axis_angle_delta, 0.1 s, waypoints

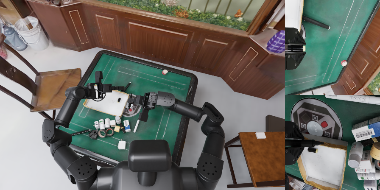R 515 87 116, 38 50 -78, 3 83 55, 16. L 602 147 151, 39 -65 -65, -30 -76 58, 15. Camera -42 26 1207, 49 -2 -87, -2 -100 1

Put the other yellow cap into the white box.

right position: 0.0 -2.5 -1.5; rotation: -0.83 0.45 -0.34 6.0; gripper: 0.0
left position: -0.5 1.5 -1.5; rotation: 0.99 -0.14 0.01 2.2; gripper: 0.0
